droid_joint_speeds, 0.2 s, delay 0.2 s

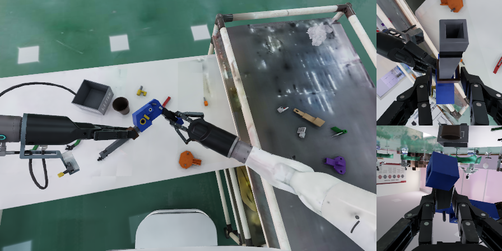R joints 45 -56 -66 54 4 -46 109, 376 29 201, 52 82 -25, -85 52 -7, 23. L joints -55 31 38 -65 54 74 138, 300 152 253, 14 -80 -58, 42 58 -70, 41. Camera 138 0 809, 32 -6 -95, -2 -100 5

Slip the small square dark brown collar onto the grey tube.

[0.00, 0.00, 0.00, 0.00, 0.00, 0.00, 0.00, 1.00, -0.03, -0.10, -0.03, 0.09, -0.07, 0.15, 0.06, 0.56]
